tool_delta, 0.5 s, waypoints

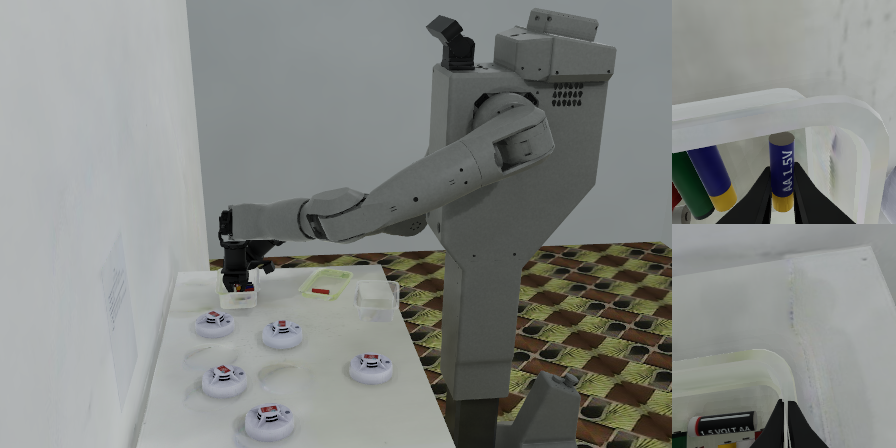R -292 836 1908, -74 68 -5, 2 9 100, 2. L -266 865 1778, 1 98 -18, 1 -18 -98, 13. Base. Camera 884, 0 34 94, 100 0 0

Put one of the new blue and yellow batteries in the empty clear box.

R500500500500500500498 L539504418502499500492 B500500500
